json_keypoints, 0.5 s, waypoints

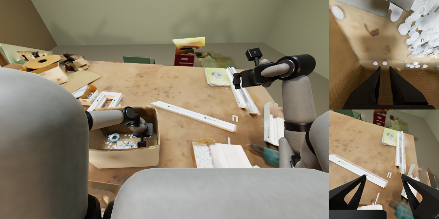R 553 -309 345, 75 -13 -65, 2 -98 21, 89. L 461 172 34, 23 1 -97, -4 100 0, 22. Base. Camera 62 58 659, 70 0 -72, 0 -100 0
{"right": {"points": [462.7, -294.3, 422.6, 551.9, -256.0, 333.4, 553.7, -362.7, 356.2]}, "left": {"points": [433.5, 170.4, 150.6, 460.2, 192.9, 33.9, 462.0, 151.2, 33.7]}, "base": [0.0, 0.0, 0.000]}

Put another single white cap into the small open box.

{"right": {"points": [462.6, -294.5, 422.3, 551.9, -256.1, 333.2, 553.8, -362.8, 355.8]}, "left": {"points": [434.6, 169.2, 133.6, 461.0, 192.2, 16.9, 462.9, 149.7, 16.7]}, "base": [-0.1, 0.1, 0.000]}
